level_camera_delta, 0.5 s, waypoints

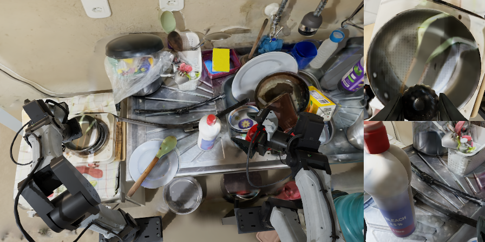R 180 696 278, -77 35 52, 57 2 82, 97. L -409 814 312, -13 92 36, 94 -1 35, 32. Camera 884, -1 92 40, 100 1 0

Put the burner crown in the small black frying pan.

R500500500500500500501 L504535499501500501497
